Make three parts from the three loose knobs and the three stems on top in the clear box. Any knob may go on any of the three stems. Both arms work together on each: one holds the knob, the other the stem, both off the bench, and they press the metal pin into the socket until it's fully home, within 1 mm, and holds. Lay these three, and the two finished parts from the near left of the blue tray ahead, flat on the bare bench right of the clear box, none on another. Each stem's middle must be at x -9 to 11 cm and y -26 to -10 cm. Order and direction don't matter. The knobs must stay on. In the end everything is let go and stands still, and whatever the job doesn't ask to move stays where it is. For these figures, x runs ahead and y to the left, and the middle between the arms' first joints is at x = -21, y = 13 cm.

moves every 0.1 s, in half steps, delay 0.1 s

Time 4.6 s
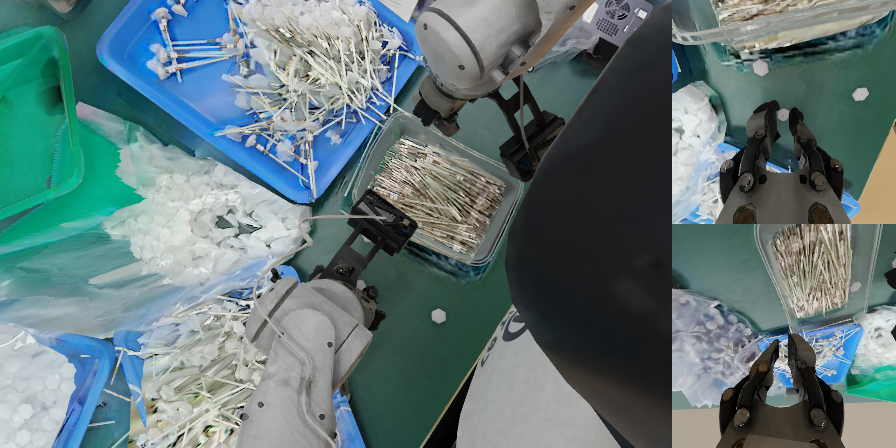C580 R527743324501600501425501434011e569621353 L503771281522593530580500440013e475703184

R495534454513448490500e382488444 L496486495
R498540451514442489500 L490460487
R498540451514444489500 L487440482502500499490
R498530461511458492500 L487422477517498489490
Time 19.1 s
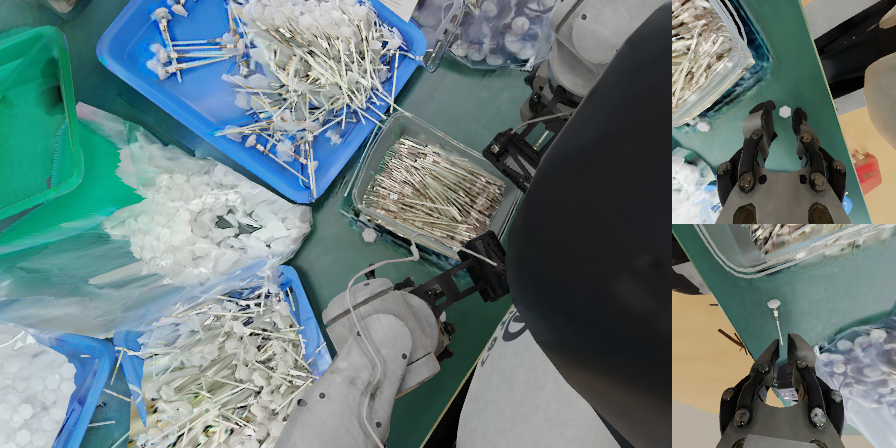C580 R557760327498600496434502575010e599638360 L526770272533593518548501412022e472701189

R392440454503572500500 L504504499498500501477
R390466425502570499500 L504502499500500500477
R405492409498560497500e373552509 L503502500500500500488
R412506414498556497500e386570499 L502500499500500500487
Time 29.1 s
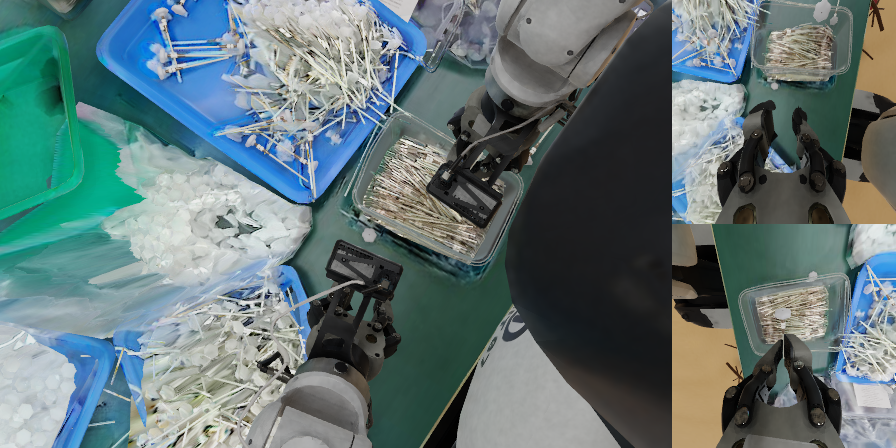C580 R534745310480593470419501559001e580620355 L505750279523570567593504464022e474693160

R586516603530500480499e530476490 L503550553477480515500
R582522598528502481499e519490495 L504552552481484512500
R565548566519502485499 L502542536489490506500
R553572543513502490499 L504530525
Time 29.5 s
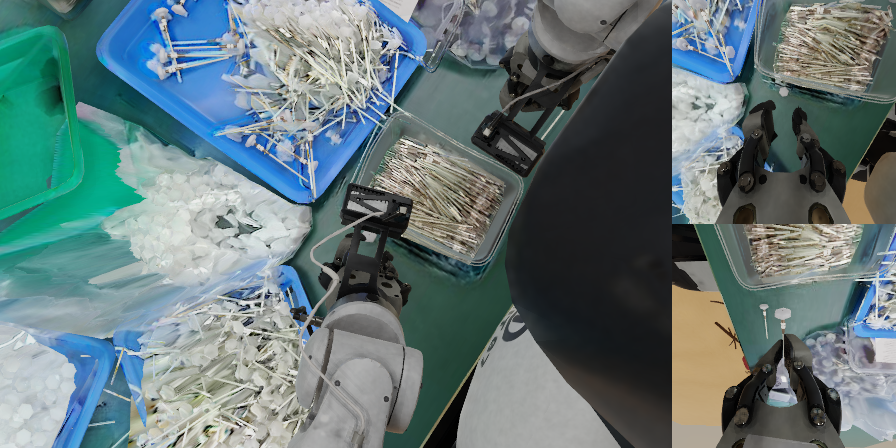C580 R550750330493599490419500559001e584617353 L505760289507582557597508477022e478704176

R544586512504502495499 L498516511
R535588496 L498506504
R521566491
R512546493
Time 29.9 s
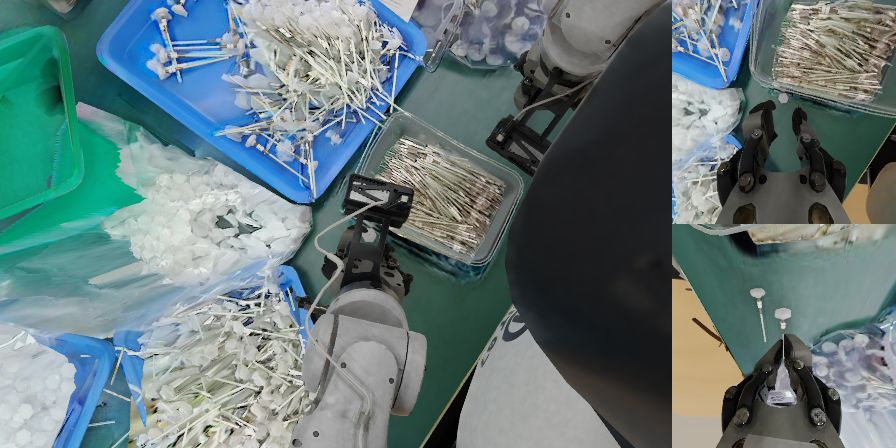C580 R557765333495600495420499559001e580628358 L506763291506582557597508478022e479705180

R502526496
R500516497
R500506500
hold
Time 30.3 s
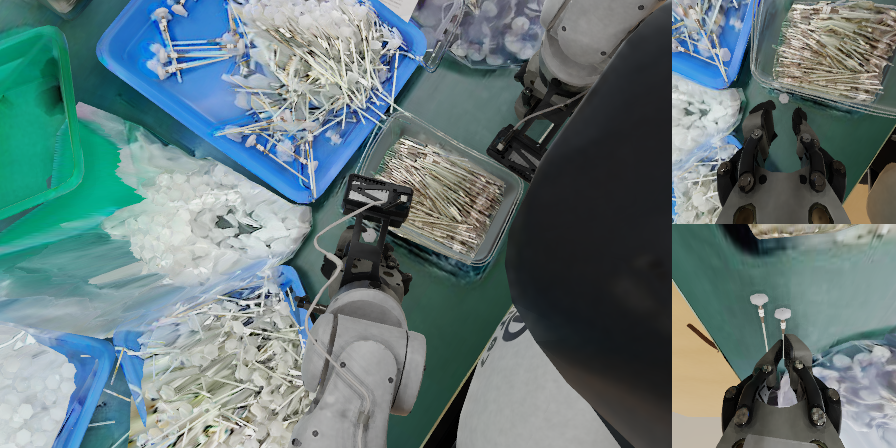C580 R558770333496600494420500559001e578634359 L505763291506582557597508478022e479705180

hold
hold
R500502500500500500514 L501506504
R500502500500500500510 L502512509
R500494500500500500506 L502524516498500501500
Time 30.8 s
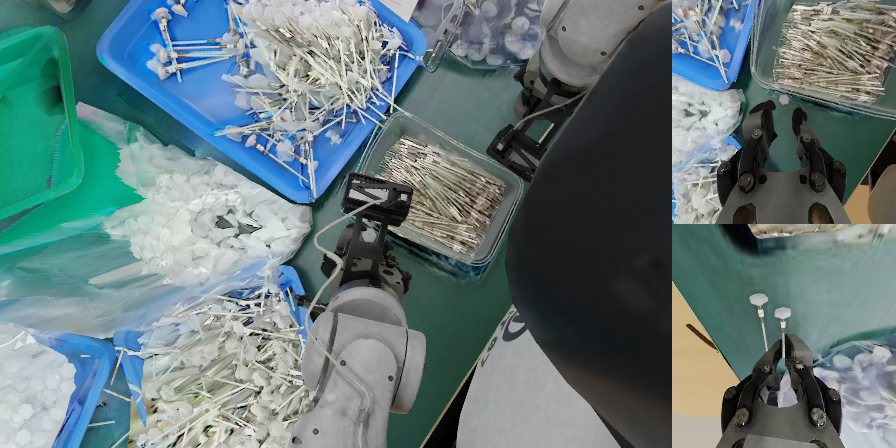C580 R558771333496600494420500559007e578634359 L505764292506582557597508478022e480706181

R499486498 L503532520
R497474500500504500500 L502530519
R497468500503510500500 L501526514
R493468500504514502500 L500516510
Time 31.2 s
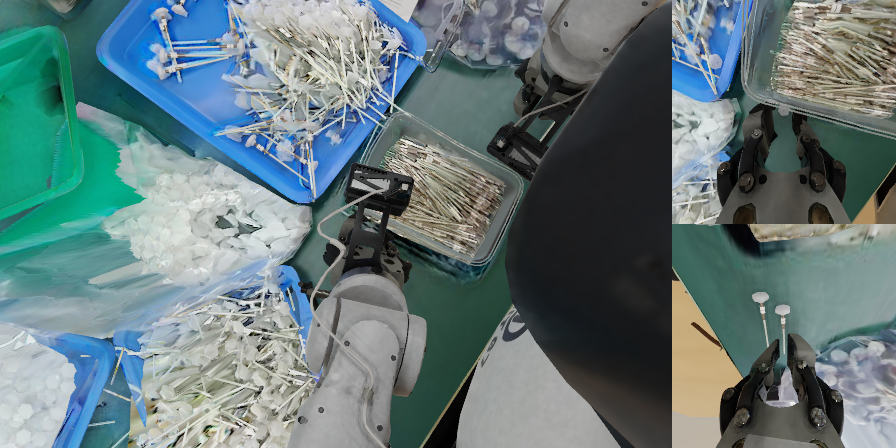C580 R558767333496600494421500561010e579631359 L506769296506582556597509477022e481707184

R492470499504518502500 L501508504
R488472501504520502500 L500502500500500500477
R489472498502522503500 L500500500500500500477
R489472498502522503500 L500500500500500500486
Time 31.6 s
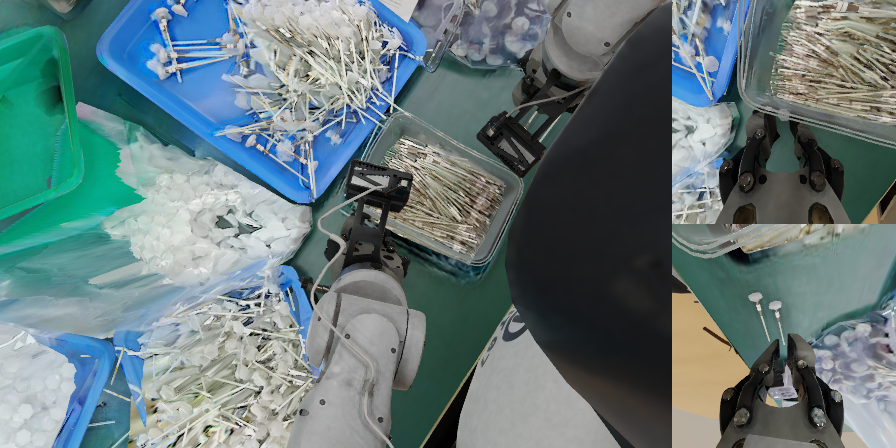C580 R557762333494600498428498569010e583627358 L506771297506582556597509478014e482708185

R490472500504520502500 L500500500500500500486
R490472500504520502500 L499496496500500500486
R489472498504520502500 L500490493
R489472498504522502500 L499470478
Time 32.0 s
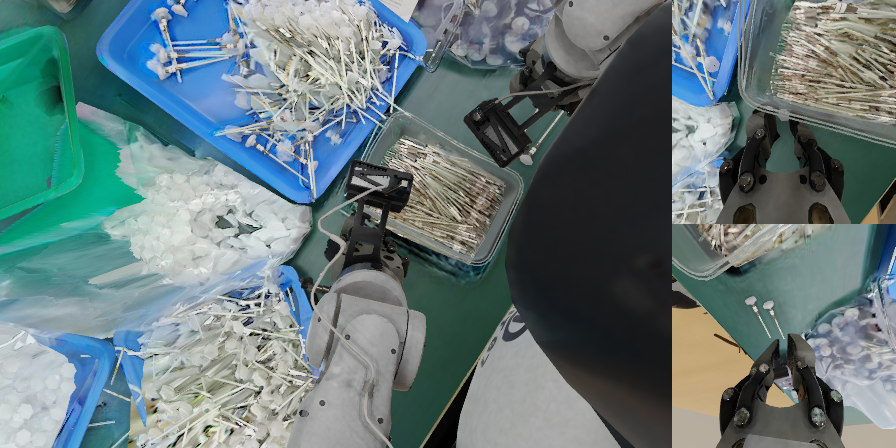C580 R555757333493600501440495580010e587624357 L506770297506582557597509477014e482708185

R485472497502522503500 L496452465
R473476485505530504500 L501432452511508494490
R464480472508540501500 L508418441522516489490
R450486448508552501500 L515410433535526483490
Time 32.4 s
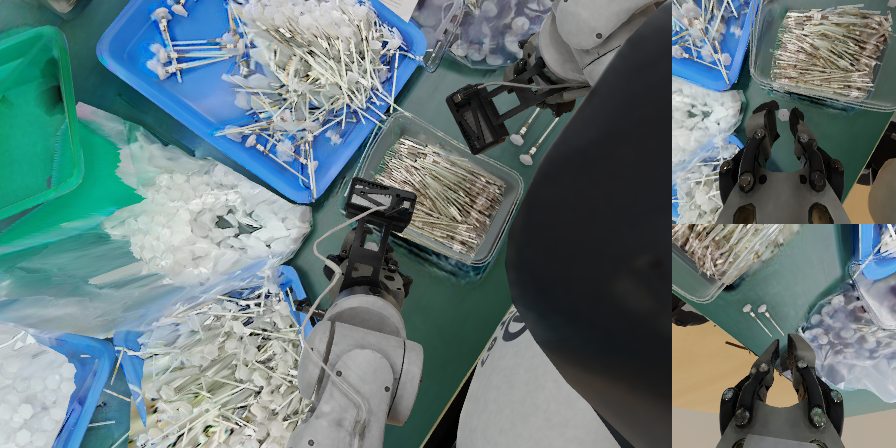C580 R551751332493599509461489591010e589625357 L506759289511579561596508473014e478703175

R438490432510562500500 L523406432545534480490
R439498423509560498500 L528414431545534480490
R437506424509558498500e325508462 L534422436543534480490
R443516432506554498500e305462425 L528446454531524484490
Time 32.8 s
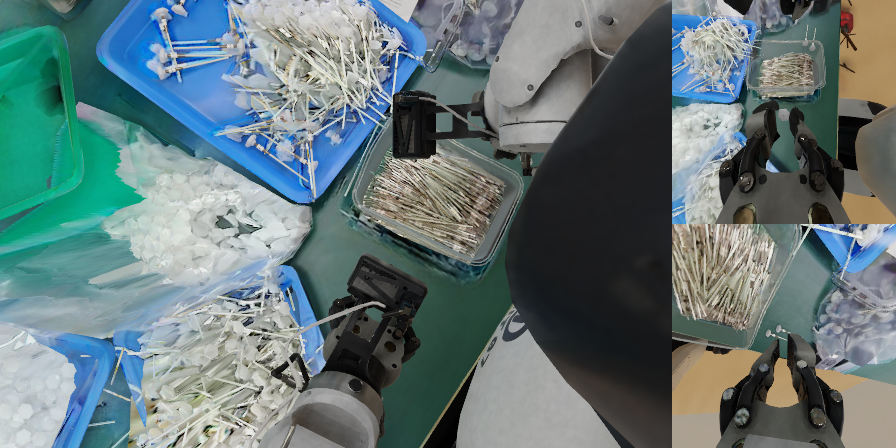C580 R540749321499598518503482598010e575636359 L513739277538552577588507452014e473688154

R442518451516560495500e302454402 L517466469518514491490
R443518465519554495500e332464402 L509484486509508496490
R448516472519548495500e365480412 L502498496
R461510482516532498500e409490436
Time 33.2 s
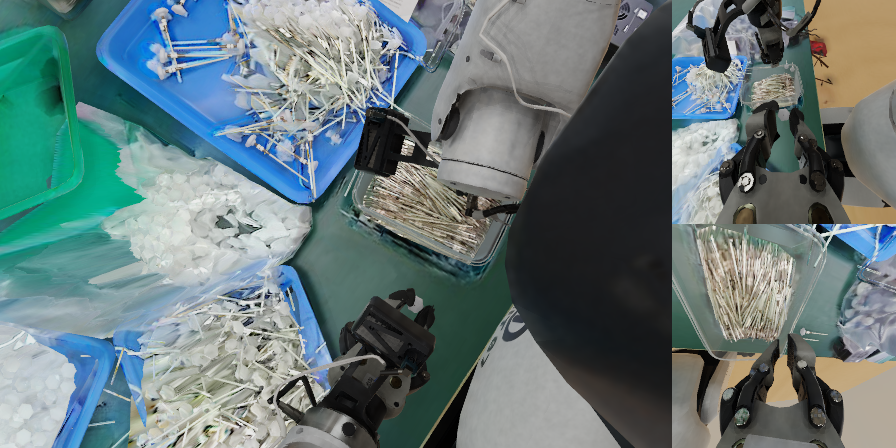C580 R533752313507598519528480594010e553633350 L516732272549539578583508445014e472682148

R477506490510516500500e452496464
R494502495
hold
hold
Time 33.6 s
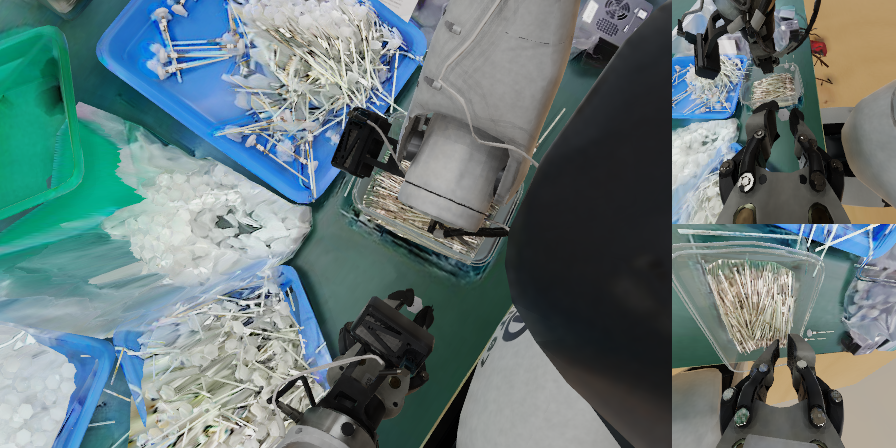C580 R529753311509597524538474589010e543632343 L516733272549539578583508445014e472682148

hold
R502508499
R501516502
R503530508500502500500e477500480
R506540511e469502473
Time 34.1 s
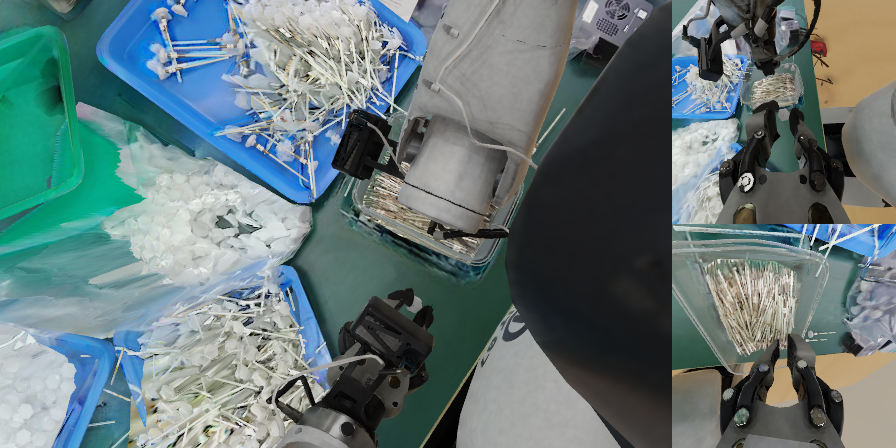C580 R529755311510597523538475589010e542633343 L516733272549539578583508445014e472682148

R505534516502502499500
R504530512
R505520506e475496474
R504512502e469482463
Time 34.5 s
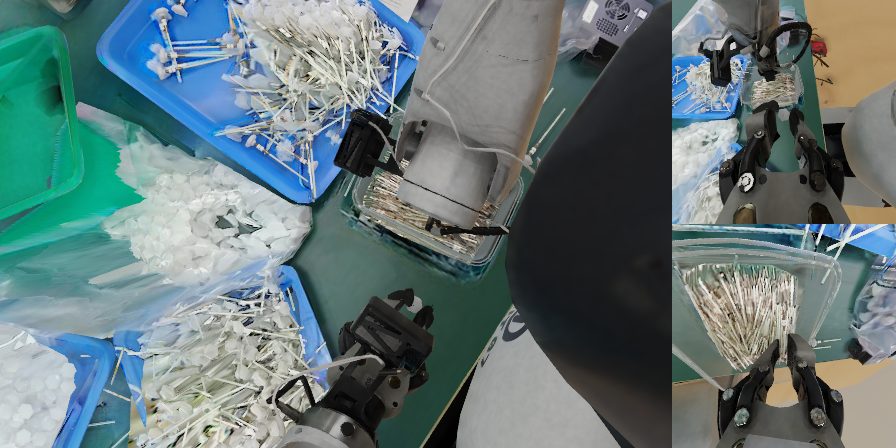C580 R530762313510597523540475588010e538634340 L516733272549539578583508445014e472682148

R500502507503500500490
R500502507502500499491
R501500504
hold
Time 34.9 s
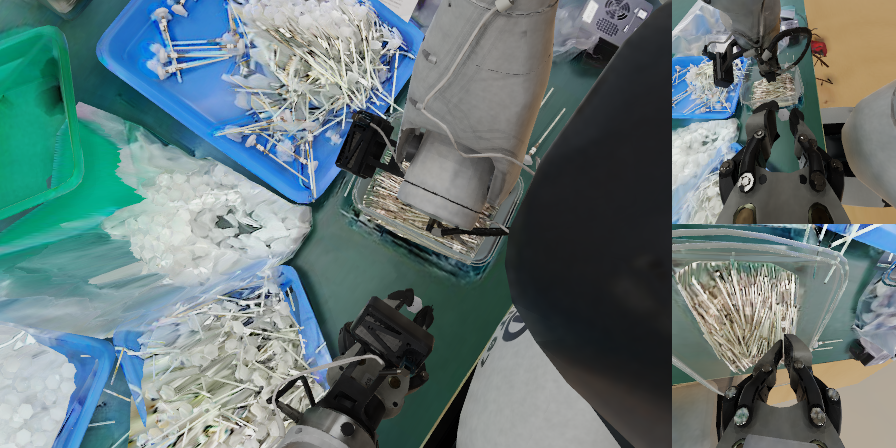C580 R530763313511597523540475588001e535632336 L516733272549539578583508445014e472682148

hold
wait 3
R498492501
R497486500
R492466493501494504499e495454471
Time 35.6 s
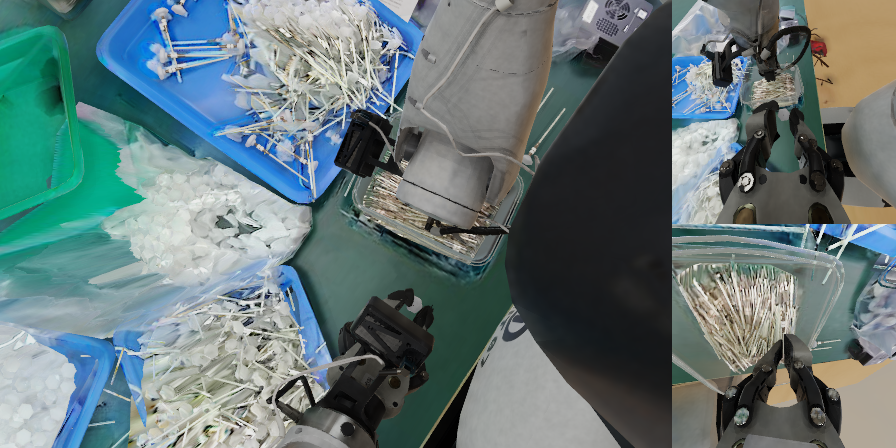C580 R530762313511597524539474588001e535631335 L516733272549539578583508445014e472682148

R486450488500486507499e497434460
R472448493502464516499
R461454495501450524499
R463464488497442530499
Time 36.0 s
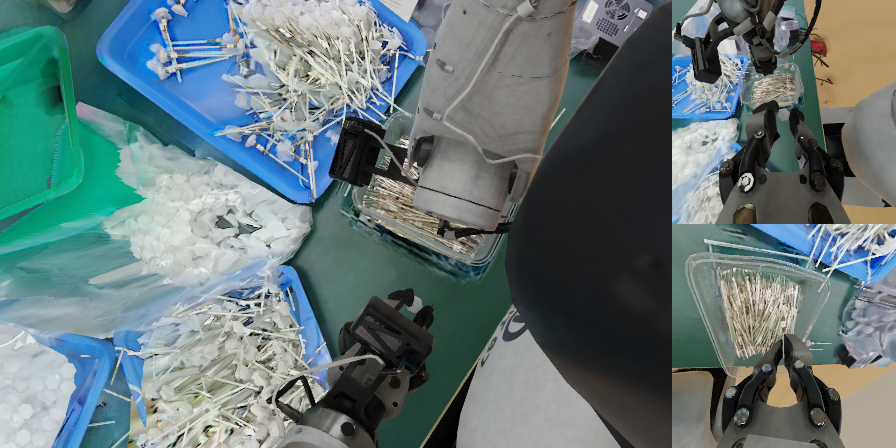C580 R525753311497597524525477594001e535621330 L516733272549539578583508445014e472682148

R465472487494438535499
R477478477489438536499
R485480471487442535499
R495486464481444535499
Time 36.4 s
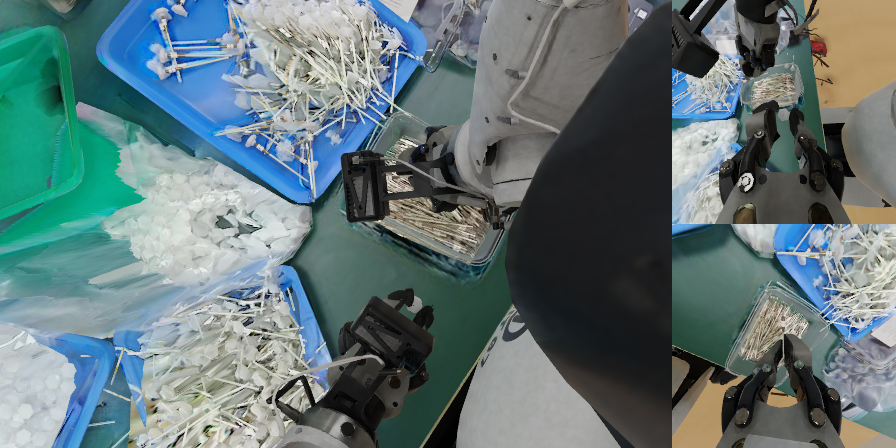C580 R517747306462592509485485598001e537615328 L516733272549539578583508445014e472682148

R501492462478444534499
R511498462473444531499e497538530
R514502462468444527499e498550537
R515504466465450527499
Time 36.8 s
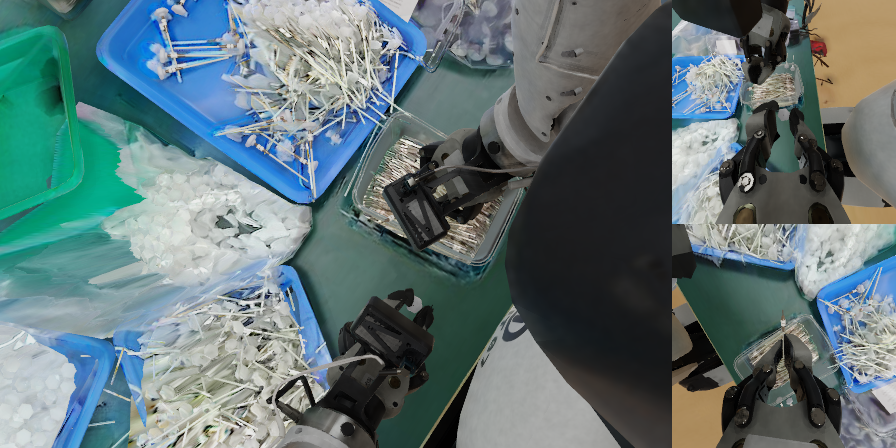C580 R516744297444579476451492587001e537617330 L516733272549539578583508445014e472682148

R517508462464450525499
R521512449471460517499
R526512438480470513499
R523508437488484507499
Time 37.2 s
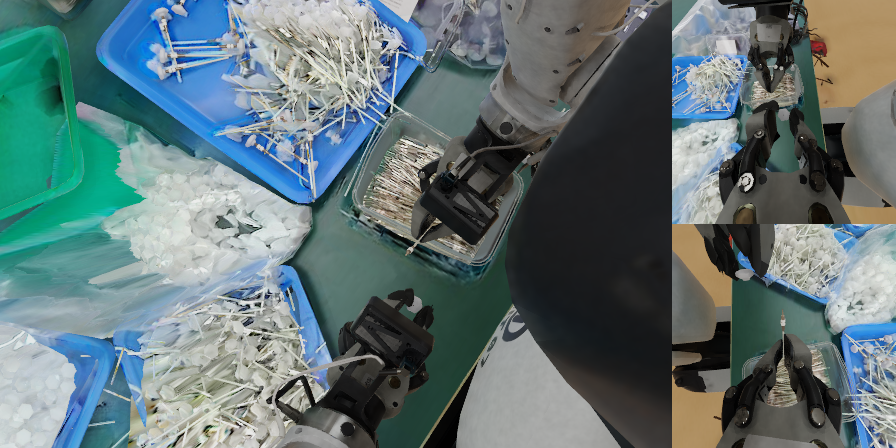C580 R519744287448557436422499563001e535630335 L516733272549539578583508445014e472682148

R517506447496496501499e499526508
R511502469e504510509
R506498485
R502500496
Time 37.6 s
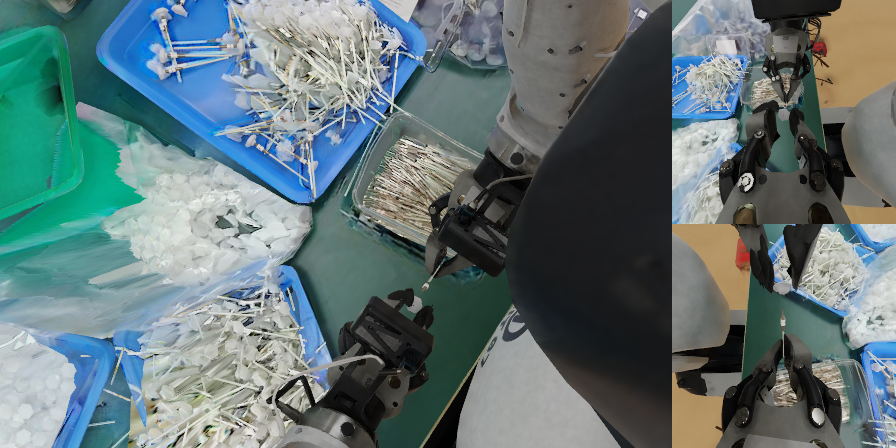C580 R522746279450554432419499559001e534635336 L516733272549539578583508445014e472682148

R502500496
R500498497
R500498497
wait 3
R498500494
R495500494
R493498490
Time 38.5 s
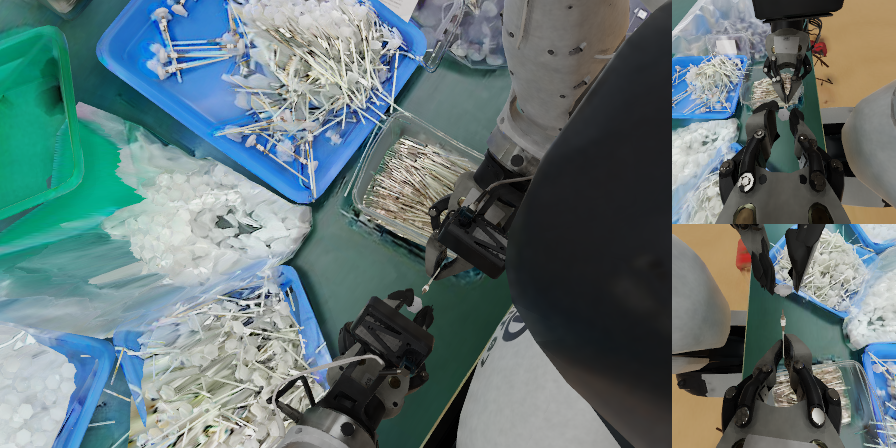C580 R522745278450554432420500559001e534636336 L516733272549539578583508445014e472682148

R490496487
R490490487
R491488492
R494488495
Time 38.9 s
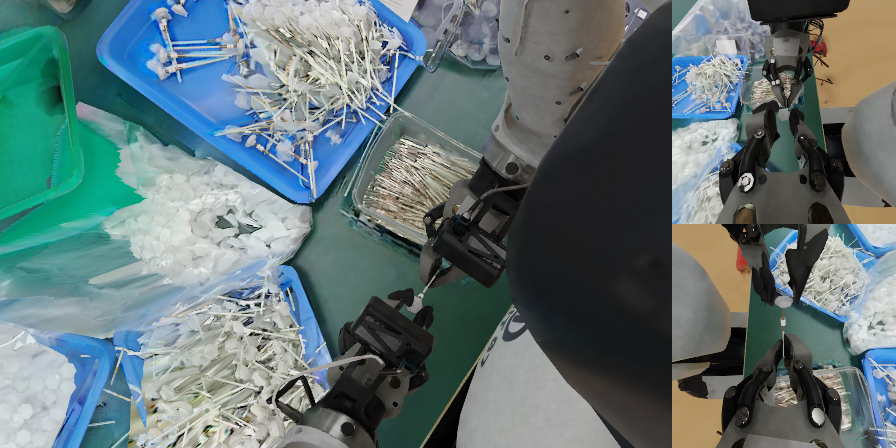C580 R520744276450554432420500559001e533635335 L516733272549539578583508445014e472682148

R495488494
R495490494
R496494495
R499498498
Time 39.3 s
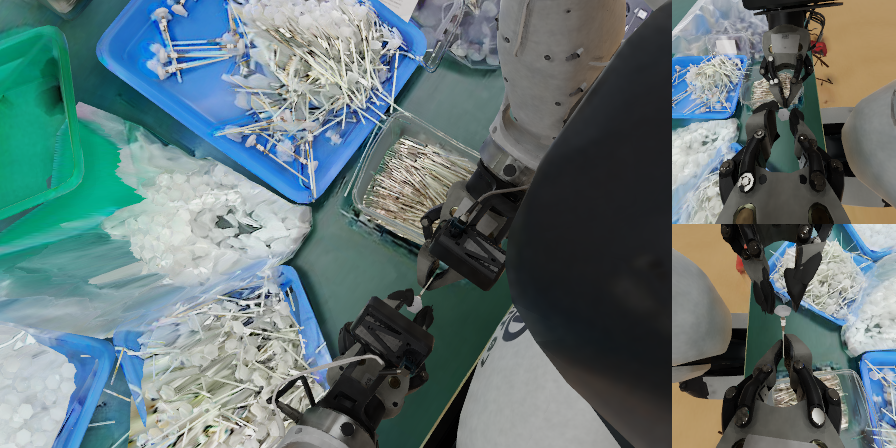C580 R519743275450554432420500560001e533632334 L516733272549539578583508445014e472682148

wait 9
L500500500500500500514
L500500500500500500509
L500500500500500500506
R502502503
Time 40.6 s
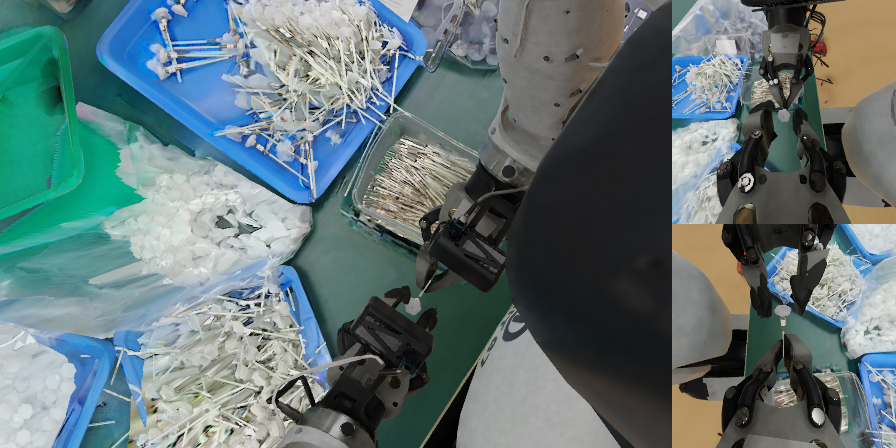C580 R519742274450553432420500559001e533632334 L516733272549539578583508445023e472682148

R502502503
hold
R505506514505500496499 L495492494500500500527
R509510526510500493499 L492486489500500500527
R517510565522500483499 L467472467500500500516
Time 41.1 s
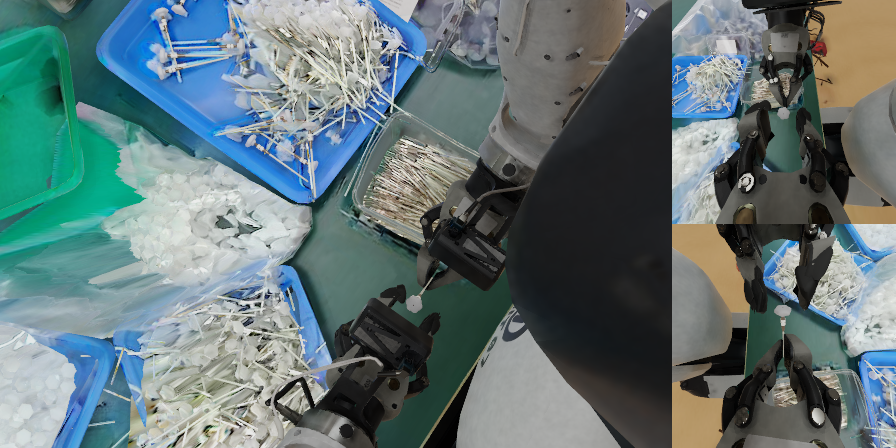C580 R520742276451555433419500559001e534630333 L516732271549539578583508445040e472680147

R525508599533500475499 L446462448
R534504627544500472499 L422462431
R544502637549500468499e524416462 L413462423
R560506638550500467499e522434466 L428474439
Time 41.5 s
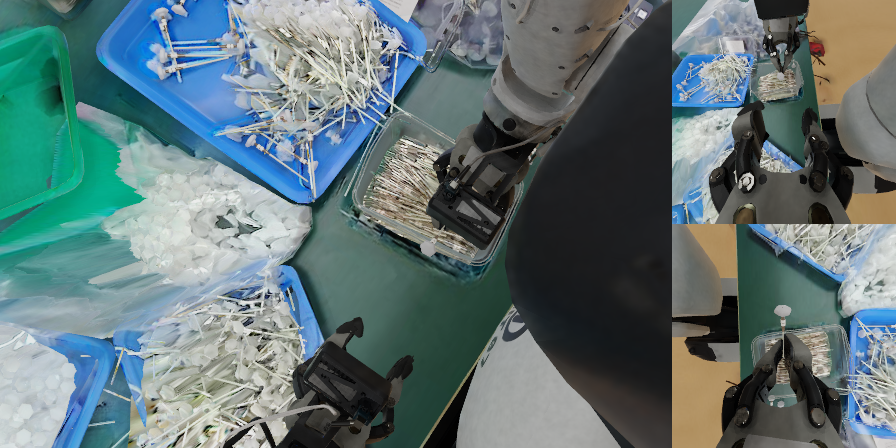C580 R527745296465578449419502559001e534618326 L505724260549538578583507444049e471666140

R571506629548500471499 L448486459
R582514621547500469499 L475492481
R583520615546502468499 L488498494
R565544589533502475499e489530518
